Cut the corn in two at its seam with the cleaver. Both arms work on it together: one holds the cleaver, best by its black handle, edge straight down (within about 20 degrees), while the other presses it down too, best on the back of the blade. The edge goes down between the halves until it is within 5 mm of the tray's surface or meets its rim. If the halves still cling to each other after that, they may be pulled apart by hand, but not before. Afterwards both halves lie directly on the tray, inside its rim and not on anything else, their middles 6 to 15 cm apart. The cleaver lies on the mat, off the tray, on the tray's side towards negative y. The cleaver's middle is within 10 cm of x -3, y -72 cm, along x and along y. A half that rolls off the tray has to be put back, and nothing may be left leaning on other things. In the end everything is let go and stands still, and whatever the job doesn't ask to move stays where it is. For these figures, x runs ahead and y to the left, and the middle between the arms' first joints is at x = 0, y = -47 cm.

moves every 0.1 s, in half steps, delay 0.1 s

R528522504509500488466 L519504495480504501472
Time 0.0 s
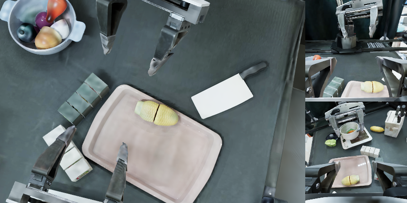C577 R497633295466556424585483450065 L487633271533506594405502532066

R555544508521502475466 L540506488457508500472
R572554510528504469479 L554494487447508502484
R578548506529506466500 L557484489448506506500
R576546507530508468500 L556484487447502510500
R575542505530508468500 L554482487448496514500
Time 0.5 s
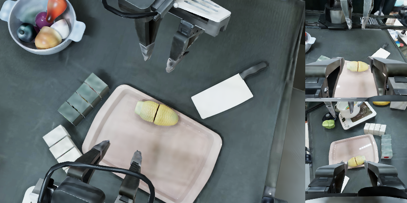C577 R509645298476575438579478443032 L496638267535541584407512533038

R573540505532510470500 L554480487451490520500
R573540503532512470500 L551478490455486525500
R572538501532512472500 L549486490458480531500
R570538502532512472500 L547488489460476532500
R570536502533514474500 L549488489465470533500
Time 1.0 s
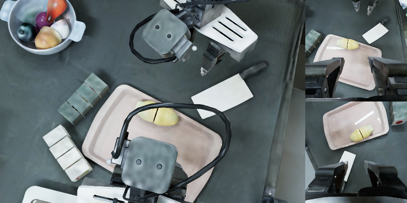C577 R524657302490592463569480430032 L508638262517576563402506519038

R568534502533516474500 L547486489469466534500
R569534504533516474500 L543484490475460535500
R568534502533516474500 L541482490482456535500
R568532502533516474500 L538482489489452531500
R566530501531518474500 L538480487495450530500
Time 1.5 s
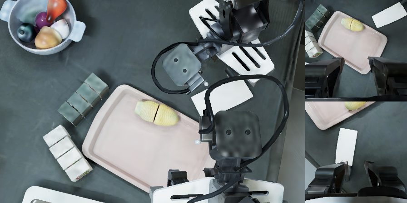C577 R538668305505600492557491418032 L519639258479588542402481492038

R564530499531520474500 L534478488500446525500
R564530499530520472500 L532476488505442519500
R542514494518514481500 L517476494507460511500
R520498489506508490500 L501476498507480503500
R507488486499504494500 L497474505508492498500
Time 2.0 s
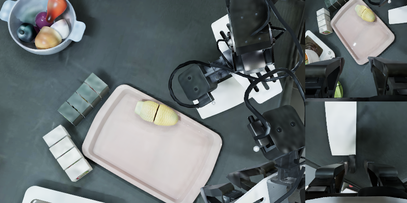C577 R550676308519597514546503411032 L527640255452583528415464462038

R503486487 L494474508507494496500
R501486485 L494476508507496496500
R501486485 L493476506505496497500
R499488488 L493476506505496497500
R500490492 L495478503
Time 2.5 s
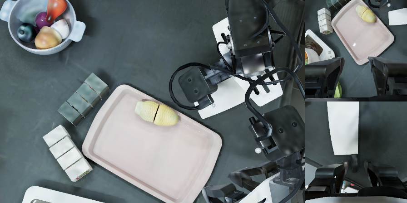C577 R551675307521597513545503411032 L527639255452583528416465460038

R501492496 L495486503
R501494498 L497486503
R501496498 L496492501
hold
hold
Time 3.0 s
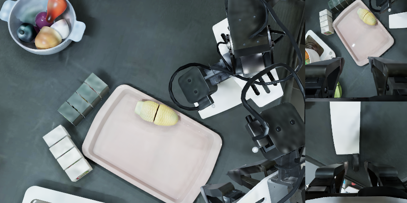C577 R551675306522597513545502411032 L526637256453583529416467458038

hold
L500504498
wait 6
R499506502500498502506
R497512503500500502506
R499516504
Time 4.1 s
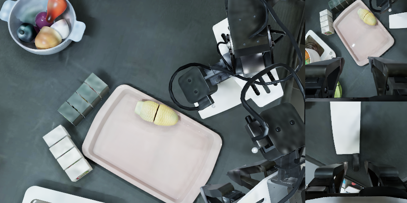C577 R551675306522597512545501411036 L526637256452583529416467458038

R497518507
R495524512
R495530514
R493530516
R494530518
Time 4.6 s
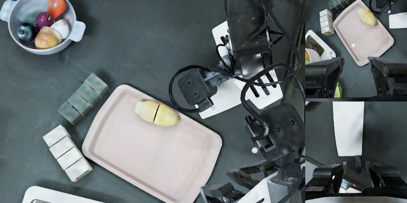C577 R551676305522597510545499411037 L526637256453583529416467458038

R494530518
R495530515
R495528515
R495526515
R495526515
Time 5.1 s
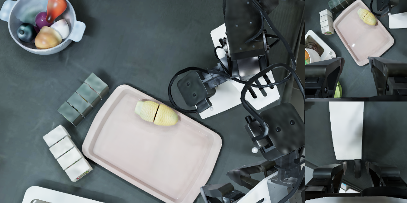C577 R551679305522597510545499411038 L526637256453583529416467458038

R500500500500500500500
hold
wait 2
R500502502500500500462
R500502502500500500462
R500502502500500500476
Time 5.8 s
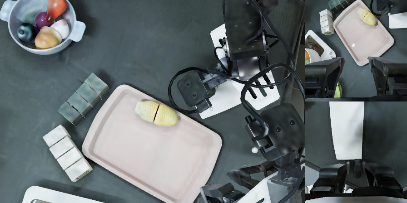C577 R551679305522597510545499411019 L526637256453583529416467458038

R499502502500500500487
R500500502500500500487
R500502502502500500487
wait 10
R500454502512512497490 L497504503
R500408502521526493490 L495512503500502502500
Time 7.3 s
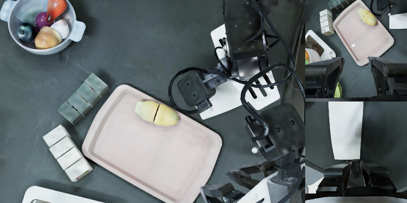C577 R551678306523597511544500410014 L526637256452583529416466458038

R496378491528536489490 L491512506
R489372480530542489490 L489510507
R477408473532548488490 L488508509
R471440464531550491490 L486510510
R463470457531552491490 L486510510
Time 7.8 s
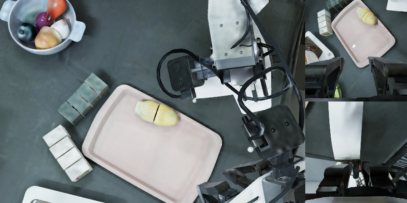C577 R549659304534590526518521404014 L525641256452583530415465459038

R461486456533552490490 L486508510
R458492454535552490490 L485510508
R456492451534552488490 L486510510
R456494451536552487490 L486510510
R453492449536552485490 L486510510
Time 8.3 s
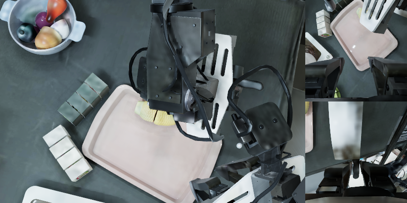C577 R541657295552579533483547413014 L523644258452582530415465459038

R453492449538548485490 L485510508
R451492448539548483490 L487510507
R448490446541546480490 L487510507
R446490445540544478490 L486510510
R441490442540542476490 L486510510
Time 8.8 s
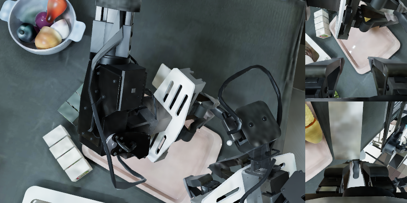C577 R530657284573561532464574443014 L521647259452582530415465459038

R438488439542542476490 L486510510
R431488432543538473490 L485510508
R425486427542536469490 L485510508
R448484453524522480490 L489504507
R474484477508510490490 L493500504
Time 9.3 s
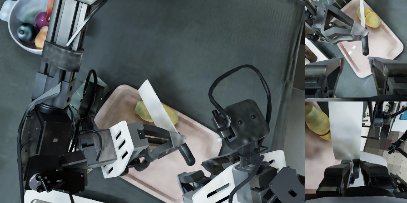C577 R517658271590536525468593481014 L519651260452582530415465459038

R494484491 L495496503
R501486496 L495496503
R501486496 L495496503
R501486496 L497496503
R501488498
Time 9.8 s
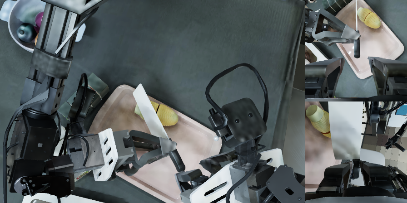C577 R515657269592533523470594484014 L519650260452583530415466459038

R500490498
R500490498
R500494498
R500494500
R500496500
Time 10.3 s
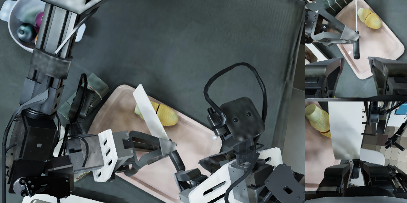C577 R515656269592532523470594485014 L518650261452583530416466459038

R500496500
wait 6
L492510502501500498500
L486518503
L484520504
L482524504
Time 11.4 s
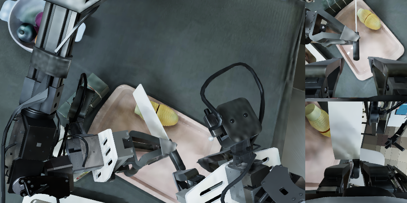C577 R515656269592533523470594484014 L517651261453583531415468458038

L486524503
L486524503
L490518502
L490518502
L490520502
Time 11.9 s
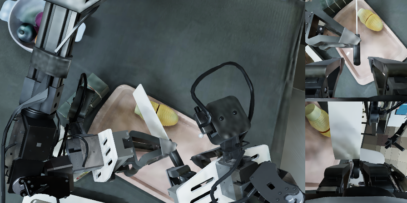C577 R515656269592533523470594484014 L516654262454583531415468458038

L488524503
L488522501
L489520498
L489518498
L491516498498500500492
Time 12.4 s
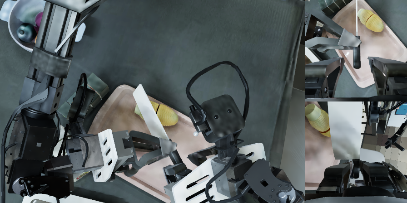C577 R515656269592533523470594484014 L515656263454583531415468458038

L494512499500500500492
L494508499
L495508497
L495508497
L498506499
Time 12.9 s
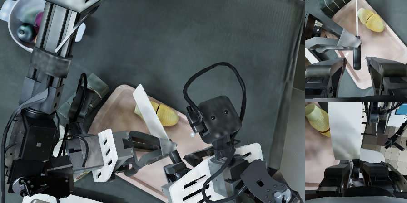C577 R515656269592533523470594484014 L514657263454583531415469458031

L498504499499500502491
L498502500499500502491
L500504500500500500495
L500504500
hold
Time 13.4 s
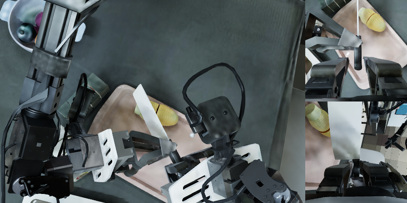C577 R515656269592533523470594484014 L514657263454583531415468458023

hold
L500502500498500500477
L500502500498500500477
L498500499498498500489
L498500500500498500489
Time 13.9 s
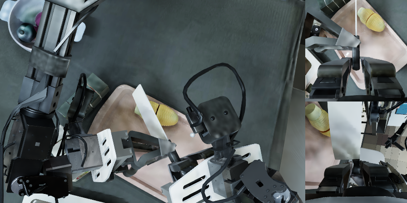C577 R514656268592533522470594484014 L514657263454583531415468458012

L498500500500498500489
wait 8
R502502501500500500519
R502502501500500500519
R502500501500500500514
hold
L504500499
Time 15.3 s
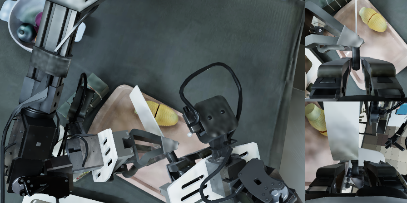C577 R514656268592533522470594484030 L513658263453583530416468457012

L504500499
hold
R474484494
R451466491
R452456522499496523500 L503500497
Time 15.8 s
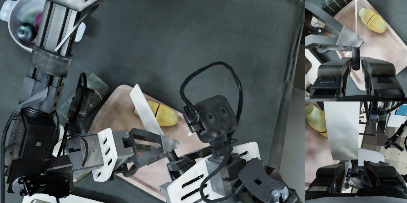C577 R514654269591533523470594484031 L513657263453583531416468457012

R457456553498496542500 L505502497
R473454578491492556500 L507502494
R485454592488486560500 L517510484494502499490
R496458596483478559500 L517508469486514493490
R502470588481474558500 L501492479485524487490
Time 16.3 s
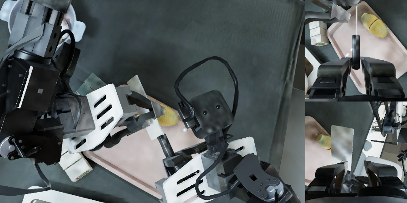C577 R508646282573563526442577475032 L512657264454583531415468458012

R501478584478472555500 L484472492487530480490
R498480579476470553500 L473458498491528478490
R495482575475468551500 L469460501494528477490
R496484571475466549500 L471464501494528477490
R495488567474464547500 L471466499496528476490
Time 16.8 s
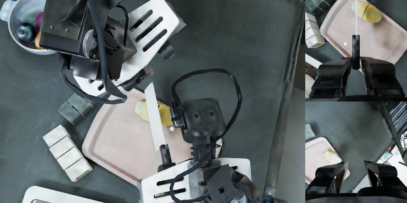C577 R509639300535591523426541447032 L510654260472592529404476483012

R496488561476460545500 L471468499501528477490
R497498538484456545500 L473470498503530477490
R498506517493456547500 L473474498505530476490
R502520481508458550500 L473478500509530475490
R505530453519464553500 L473482498511528477490
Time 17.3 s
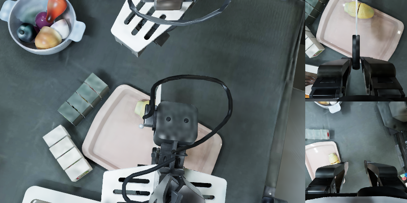C577 R510636311496599513440508421032 L505650258495595531401493508012

R506536429522472558500 L477482499513528478490
R509538416521478561500 L479486497515528478490
R511538407515480564500 L476500502518524481490
R510538405512482567500 L472514504517518486490
R512538405503486567500 L475530508512508491490
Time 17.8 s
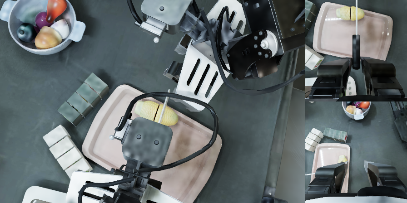C577 R513643297451585521456497410032 L500650257517591538405505531012

R514538404500488568500 L476538512507502494490
R507526435498492546500 L484526510
R502512465499496523500 L490516509
R495504481498498509500 L493512506
R494504485 L495510505
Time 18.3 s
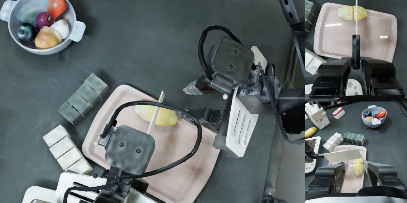C577 R516648285425564516467484407032 L498654257521589541406507534012

R493504487 L495510505
R495504489 L495510505
R496502491 L495506503
R497502495 L497504503
R497502497
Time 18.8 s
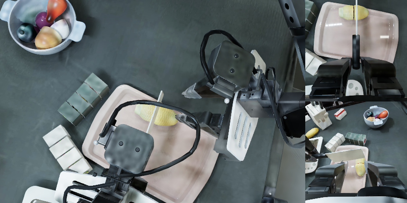C577 R516649284424563515468483407032 L497655258521589541406507534012

hold
hold
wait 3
L495502497
L493506496
L492508492
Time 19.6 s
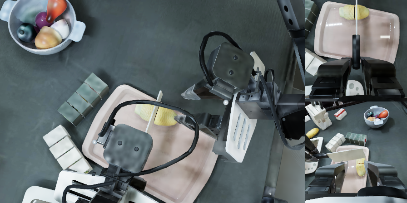C577 R515649283423562516467483407032 L497656258521589541406507534012

L494510493
L495510495
L497508497
L497510497
L497514497
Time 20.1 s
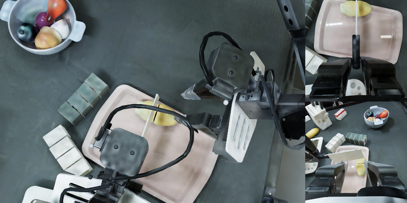C577 R515649283423562516467483407032 L496658257521589541406507534012

L500510498
L499516496
L498518499
L497522497
L497520497
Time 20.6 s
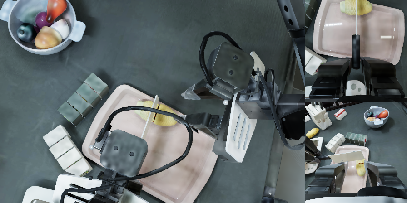C577 R515649283423562516467483407032 L496660257521588542406507534012

L497516497
L498516499
L500518498
L499520496
L499520496
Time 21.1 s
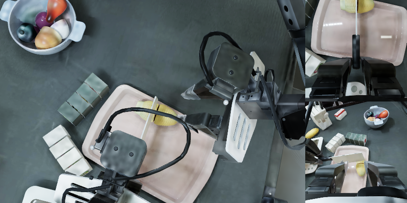C577 R515649283423562516467483407032 L495663257521588542406507534012

L497514497
L499516496
L499518496
L499514496
L499518494
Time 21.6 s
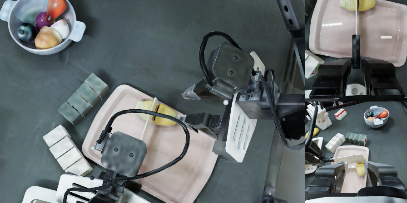C577 R515649283423562516467483407032 L495665258521588542406507534012

L500500500500500500490
L500500500
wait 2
L507502503
L512506507
L514510509500502500490
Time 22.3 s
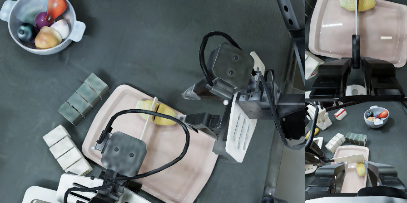C577 R515649283423562516467483407032 L495666258521588542406507534012

L514510507500504500490
L512504507500508500490
L511502510500514500490
L507502513500516498490
L502506516500514498490
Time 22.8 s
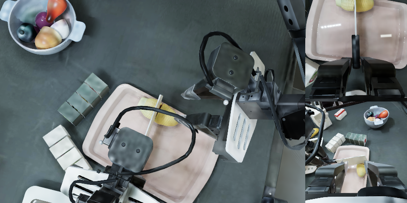C577 R515649283423562516467483407032 L497668260523588541408506540012

L502508516500514498490
L502506516500516498490
L501504514500514498490
L500506510500512498490
L504500507501508498490
